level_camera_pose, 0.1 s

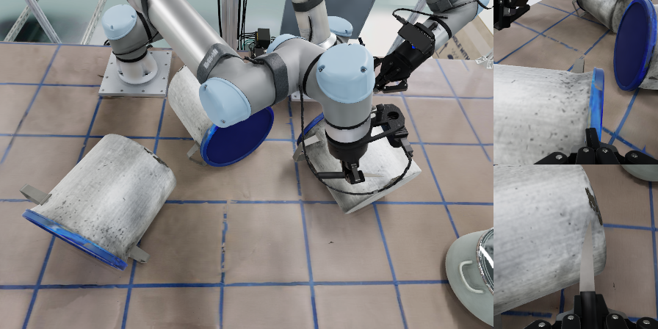R 267 537 292, 38 93 -2, 10 -7 -99, 17. L 365 534 543, -65 65 -40, -57 -5 82, 0. Camera 795, 5 87 49, 100 -6 0
R567634323538593498510493401017 L591634386435565460443495582000

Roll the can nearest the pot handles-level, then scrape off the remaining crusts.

R568637323538593498510493401000
